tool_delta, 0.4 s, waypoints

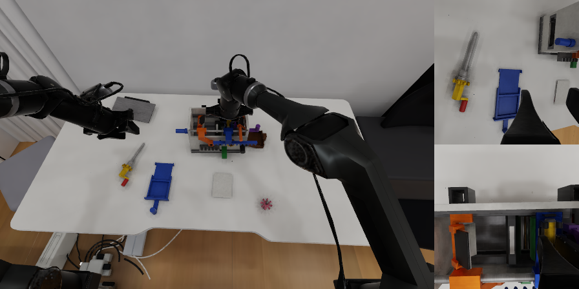R 37 564 465, -1 96 27, 100 0 1, 9. L -246 478 353, 37 89 27, 92 -39 4, 42. Camera 684, 0 84 54, 100 0 0

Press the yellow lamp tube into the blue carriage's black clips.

R500501500500499501513 L500500500500500500499
